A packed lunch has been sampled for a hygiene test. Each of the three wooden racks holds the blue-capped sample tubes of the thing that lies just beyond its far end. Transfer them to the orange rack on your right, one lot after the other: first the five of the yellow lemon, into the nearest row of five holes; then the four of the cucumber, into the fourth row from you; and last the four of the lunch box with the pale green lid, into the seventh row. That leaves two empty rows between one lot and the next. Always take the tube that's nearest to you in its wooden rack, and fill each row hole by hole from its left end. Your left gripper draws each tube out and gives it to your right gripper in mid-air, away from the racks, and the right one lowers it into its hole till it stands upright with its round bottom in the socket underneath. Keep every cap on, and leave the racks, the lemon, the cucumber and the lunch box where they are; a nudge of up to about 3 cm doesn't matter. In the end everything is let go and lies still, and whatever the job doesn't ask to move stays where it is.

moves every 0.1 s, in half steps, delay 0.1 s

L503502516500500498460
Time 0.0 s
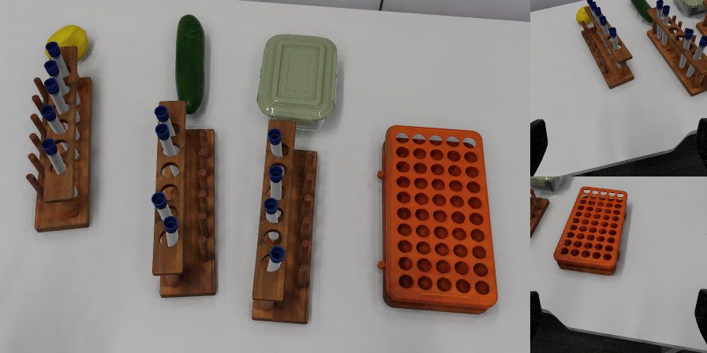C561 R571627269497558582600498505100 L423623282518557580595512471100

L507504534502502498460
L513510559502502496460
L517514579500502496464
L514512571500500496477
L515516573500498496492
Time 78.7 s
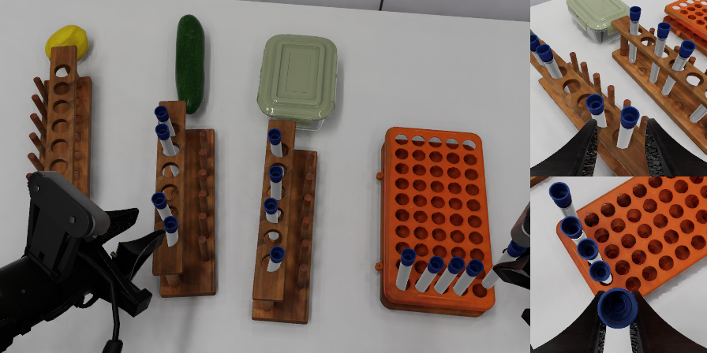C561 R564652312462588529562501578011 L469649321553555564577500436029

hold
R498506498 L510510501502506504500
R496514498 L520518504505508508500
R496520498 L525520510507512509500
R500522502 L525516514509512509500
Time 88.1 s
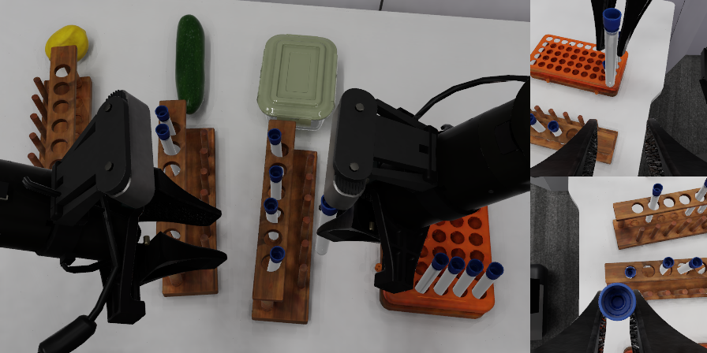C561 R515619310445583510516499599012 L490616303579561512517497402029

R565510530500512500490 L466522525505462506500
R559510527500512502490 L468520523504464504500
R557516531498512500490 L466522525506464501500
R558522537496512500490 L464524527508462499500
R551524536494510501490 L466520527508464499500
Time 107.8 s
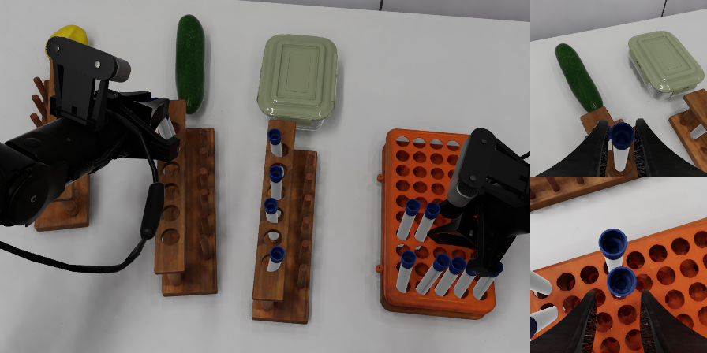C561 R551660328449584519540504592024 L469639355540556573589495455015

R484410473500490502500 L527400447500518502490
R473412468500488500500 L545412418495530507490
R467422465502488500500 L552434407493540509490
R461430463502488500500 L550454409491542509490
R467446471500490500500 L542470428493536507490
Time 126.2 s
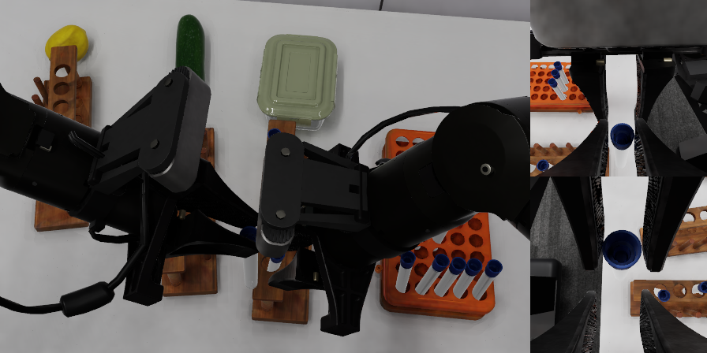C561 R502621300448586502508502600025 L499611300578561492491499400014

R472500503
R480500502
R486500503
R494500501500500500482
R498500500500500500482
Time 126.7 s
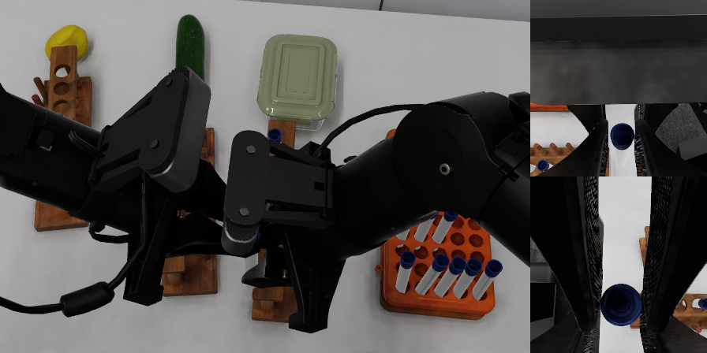C561 R497622301448586503508502600020 L499611300578561492491499400014

R500500500500500500493
hold
hold
hold
L500498500502500500516
L498498500502500500516
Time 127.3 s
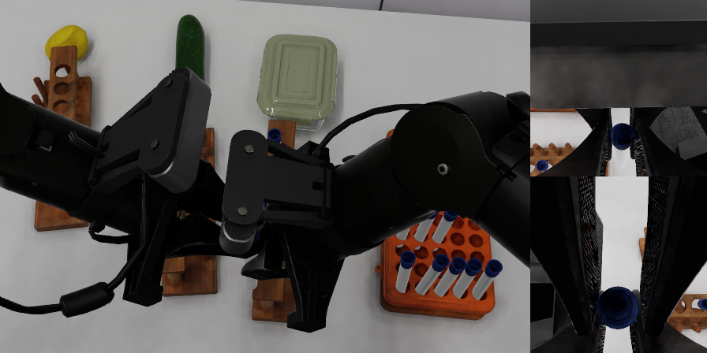C561 R497622301448586503508502600012 L499611300578561492490499400016

L498498500500500500511
R502500500
R522500502 L492500501500492502500
R542500502498502500490 L488502501500486502500
R567502508498508500490 L482508502500480504500
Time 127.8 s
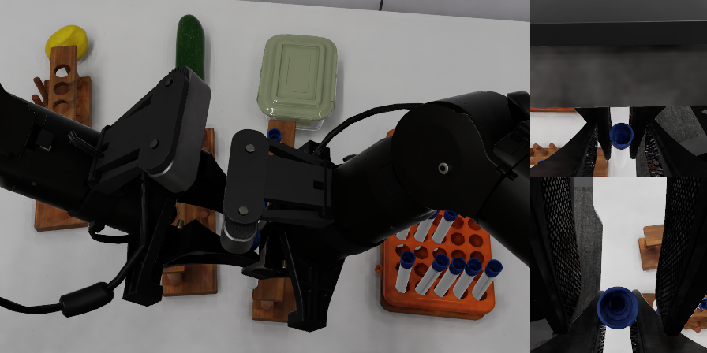C561 R498622301448586503509502600012 L499610300579561493491499400029

R583502509498512500490 L480516504503476506500
R581500507498512500490 L480518506503476508500
R581502511496512500490 L482522506501474508500
R582502515496514500490 L483524508501474506500
R584504519496516498490 L483526508501474506500
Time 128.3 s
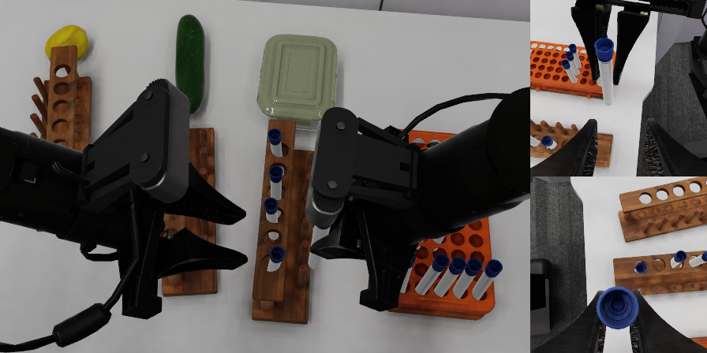C561 R514622306449586509519501598012 L495613301576565504506498400029

R557502507498510500490 L488518505502482504500
R557504507498510500490 L488518505502480504500
R565506512498512500490 L488522505502478504500
R578508521498516500490 L487528507502474504500
R553506511500510500490 L491520507504480502500
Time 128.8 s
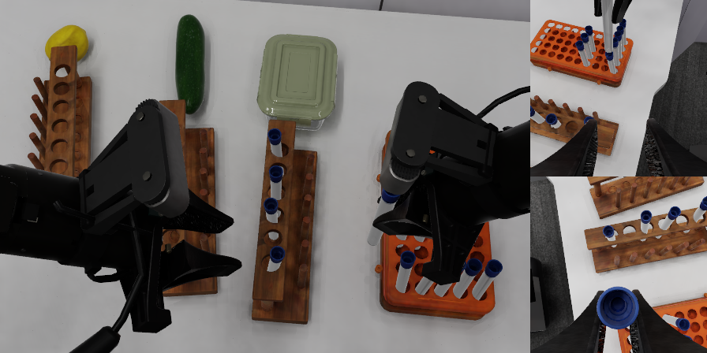C561 R528623313452586515531501595012 L493618302573567514520498402029

R551508511500510500490 L491520509504480500500
R560512517498512500490 L491524509504478500500
R573514526498516500490 L491532509504476500500
R551512513498510502490 L493520509504482500500
R548520516494508503490 L493522511506482495500
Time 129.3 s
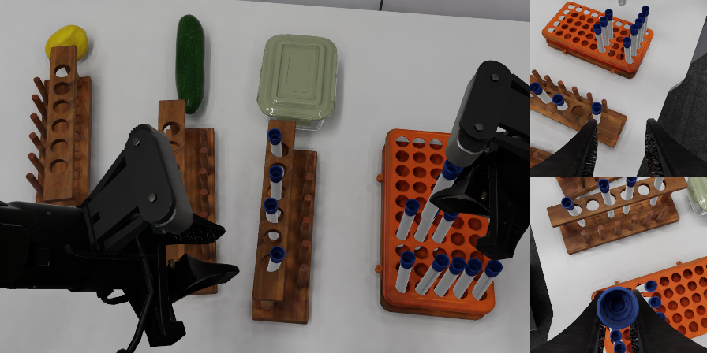C561 R542624319455586522541498591012 L492625303569568524534498406029

R554526521492510503490 L493528511505478493500
R567532530492512501490 L493538513507476493500
R546520520494508503490 L495524510508482495500
R540526520496506502490 L499530514509484493500
R542538522498506502490 L501542516509482491500
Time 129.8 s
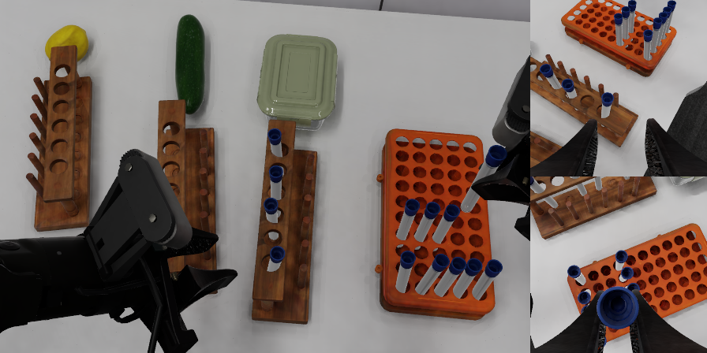C561 R553629324457587523548501587012 L490631304567566534546499411029

R551548530498506502490 L504558518509480489500
R536564523 L510560521509486489500
R517572511 L516552523509492487500
R504570502 L520542518509498487500
R500558500 L521532510509502487500
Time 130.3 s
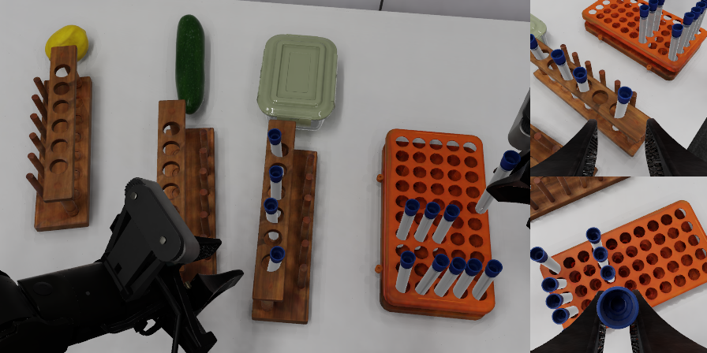C561 R560640328457587523551502586012 L491643308566561544556500417029

R500544500 L515522509507502491500
R500536498 L515514511505500493500
R498532496 L515510511503500494500
R497528494 L513508509
R497526494 L513504509504502496500
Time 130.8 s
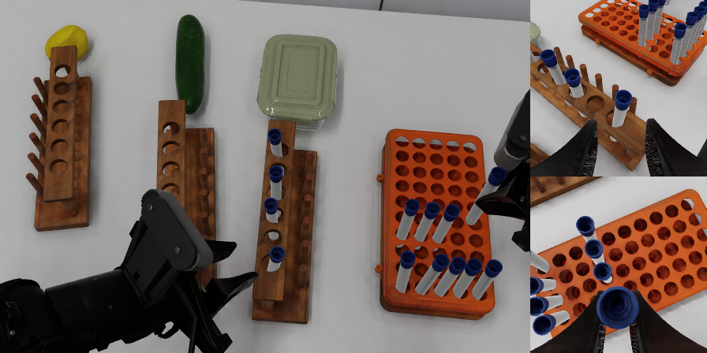C561 R560648329457587523551502586012 L494648310568558546556500417029

R497524492 L513502509504502496500
R497518492 L513496509504502496500
R497518492 L513496509504502496500
R495520494 L513496509
R495518492 L513498507
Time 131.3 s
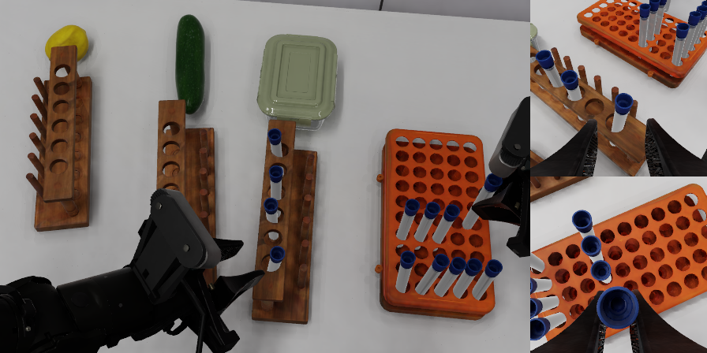C561 R560651329457587524551502586012 L496649311568557546556500417029

R497514492 L509496505
R497510492 L506494503
R495508492 L506492503
R497506492 L506492503
R497506492 L504492504
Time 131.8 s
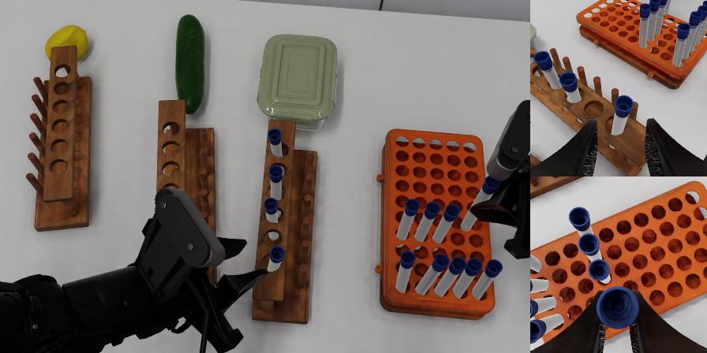C561 R560652329457587524551502586012 L497650311568557546555500417029

R497504492 L504494502
R500504496 L502496502
hold
hold
hold
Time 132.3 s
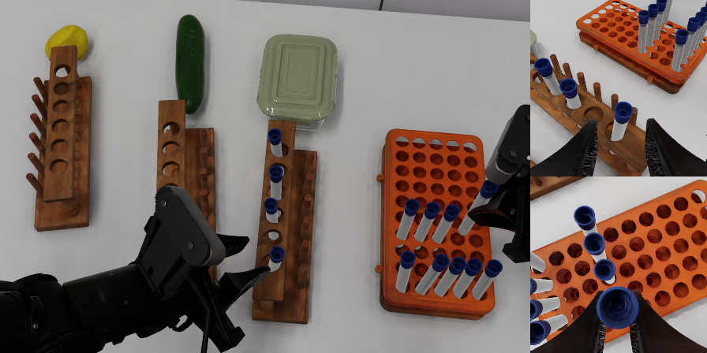C561 R560653328456587523551503586012 L497649312569556546555500416029

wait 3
R498506498 L510508505506504503500
R498514498 L521518508511506507500
R498520500 L527520512515510509500
R498522502 L525518514515512509500
R498528502 L523514510510508505500
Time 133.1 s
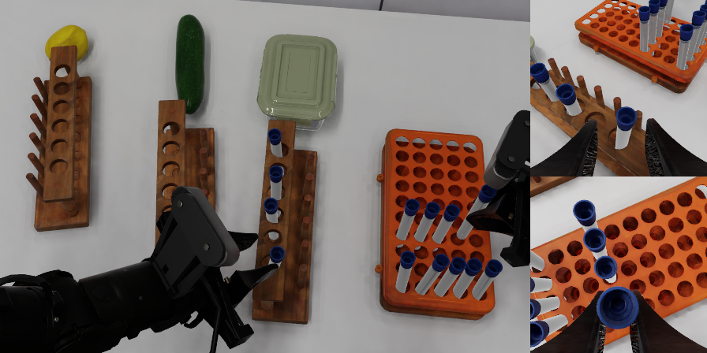C561 R560655328456587523551503586012 L500652314569556547553506415029

R498532502 L521512508506506503500
R498538500 L515508507
R498542502 L512506505
R498540502 L508504501502502502493
R498536502 L504502500502502500493
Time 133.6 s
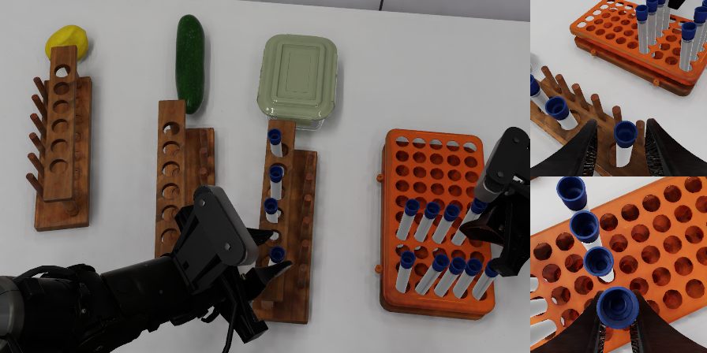C561 R560663328456587523551503586012 L503654316569556546550509414028

R498524500502500500508 L502500498502500500482
R498516500 L502500498502500500485
R498508500500500500514 L500502498500502502494
R498502502500500500508 L500502496500502502494
R500500500 L500500496500500502494
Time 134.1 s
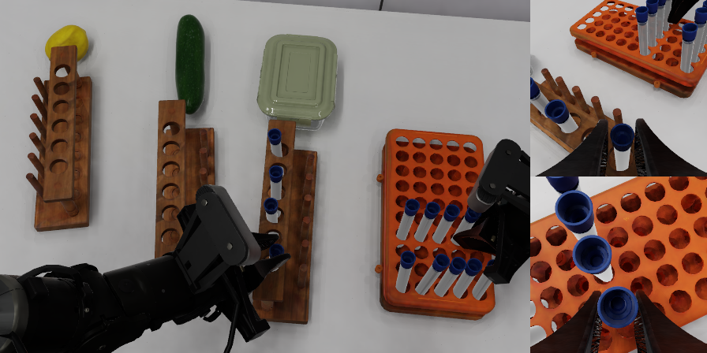C561 R560667328457587523552503586020 L504654316569555547550510414015

hold
hold
hold
hold
R500498500500500500505 L500494498
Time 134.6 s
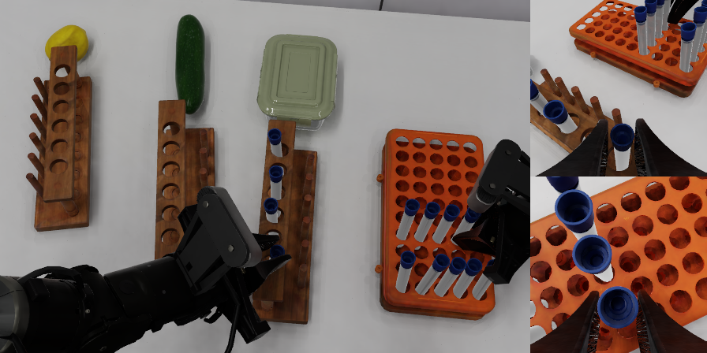C561 R560667328457587523552503586020 L504654316569555547550511414015

R500496500500500500505 L500486498
R508478495 L500460498
R515462491 L502434500
R511426483500496500500 L504406500
R504398478500494502500 L504394498
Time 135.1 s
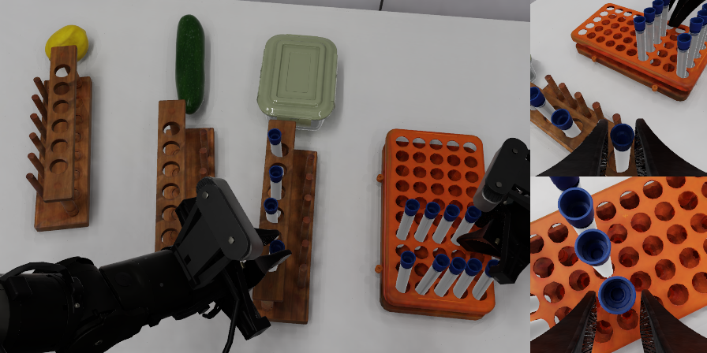C561 R561665327457587523552503585025 L504648316569556546550511414015

R477384468502486504500 L500396496496504502490
R456382458503482506500 L497402492491506507490
R433392450501476506500 L493418489487514509490
R446430463500482504500 L491446491491514507490
R440436461500482504500 L491448487489522507490
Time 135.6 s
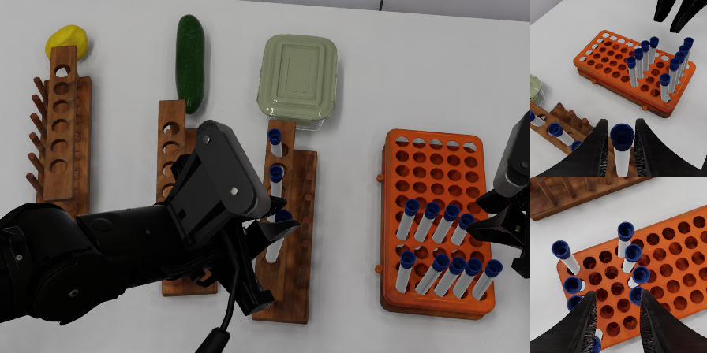C561 R555644321451585521544503590025 L505628314569560540545509411014

R438442461500482504500 L491452485490524505490
R432438460500482504500 L488452481492526505490
R432442460502482504500 L488460481496526502490
R432446460502484504500 L486466481496526500490
R430450458502484504500 L486468479498526496490
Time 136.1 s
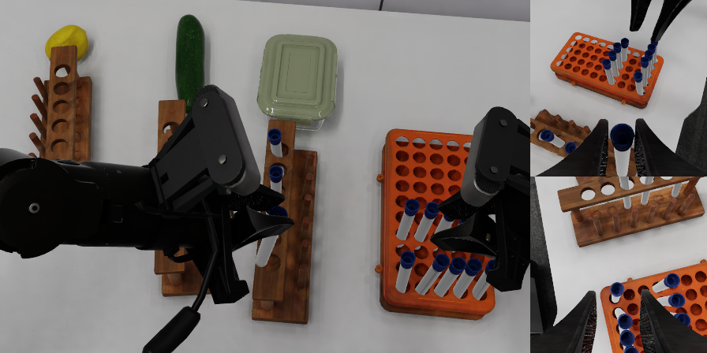C561 R542634314446583515533504594025 L504620310572565524528504404014

R430452458502484504500 L488468479498526496490
R428452460502484504500 L488470479497524494490
R426454460502484504500 L488472479497524492490
R426456460502484504500 L488474477499524490490
R428460464503484506500 L488474477499524490490
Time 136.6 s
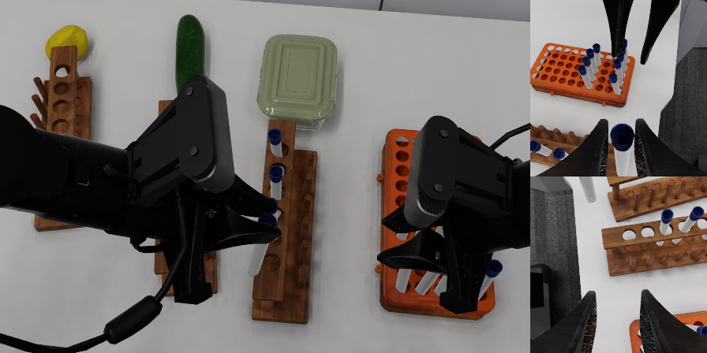C561 R526626306443581509522504597025 L502616306577563509511501401014

R435464470502486504500 L490476479499522490490
R442468475502488504500 L490480483499518490490
R450472480502492504500 L493482485499516490490
R463480487502494504500 L493484489499512492490
R469486495 L493488491497508494490
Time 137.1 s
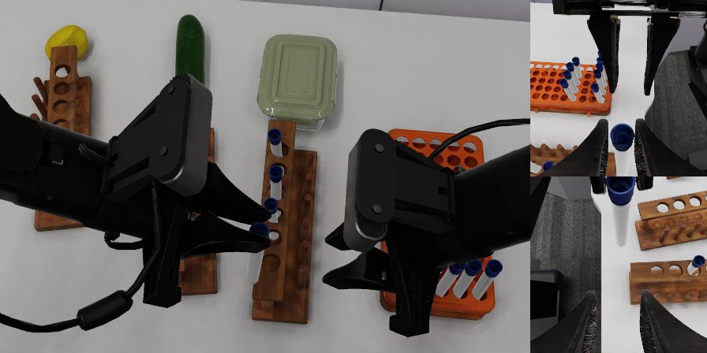C561 R514621300440580504512505599025 L501613302581559498497501400014

R472488501504498502500 L493490493497506494490
R472490505 L495490494497506494490
R476492506 L495490494497506494490
R479492508502500500500 L495492494498504496490
R479494508 L495494494498504496490
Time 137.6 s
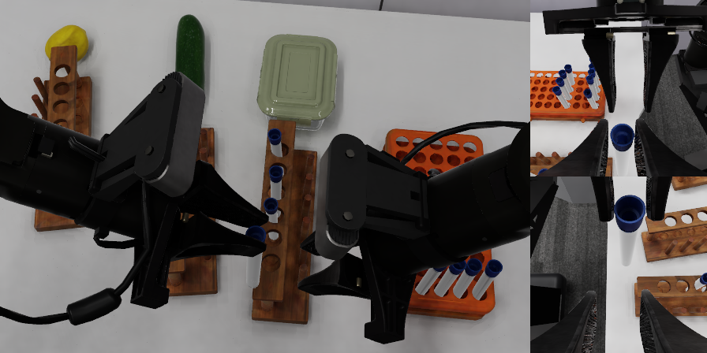C561 R509620299439579502510505599025 L500611301582556494492501400014

R479494508 L495494494498504496490
R485494507 L496496496
R491494509 L496496496
R495494509 L496498498
R497494506 L496498498
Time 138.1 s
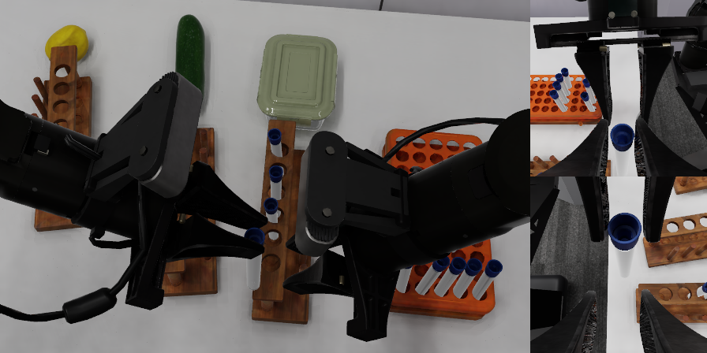C561 R506620299439579502510506599025 L500611300583555492490501400014

R497494506 L496498498
R497494506
R499496506
R498498504
hold
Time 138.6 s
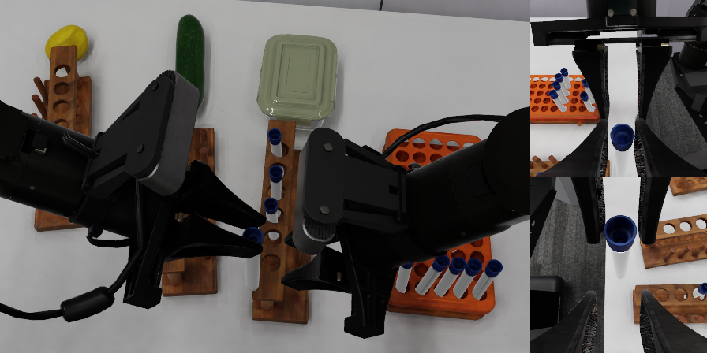C561 R506619300439580503510504599025 L500610300583555492490500400014

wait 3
R492496501502498500500
R482494502
R474494502
R468498503
R470500503
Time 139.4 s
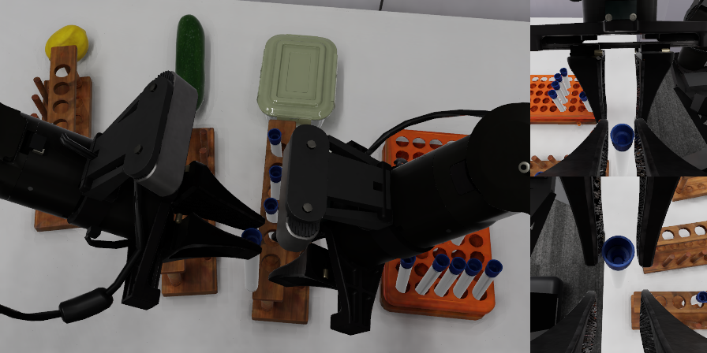C561 R503619300440580503509503600025 L499610300583555492490500400014

R472500503
R480498502
R486500501
R492500501500500502482
R496500502500500500482
